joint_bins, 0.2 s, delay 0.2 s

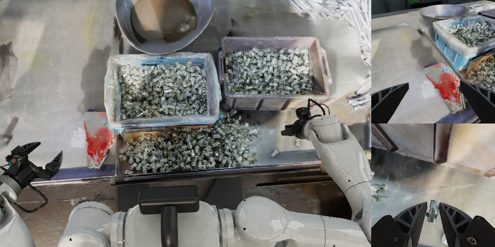R joints -26 11 5 -106 80 46 9, 347 -454 60, 36 9 -93, 21 -98 -1, 20. L joints 131 -63 -167 -130 -17 48 -81, 258 406 229, 75 -32 -58, -40 -91 -2, 90. Camera 17 -37 1169, 32 -1 -95, -4 -100 -1

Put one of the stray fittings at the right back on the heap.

128 128 128 128 128 128 128 0 128 128 128 128 128 128 128 255
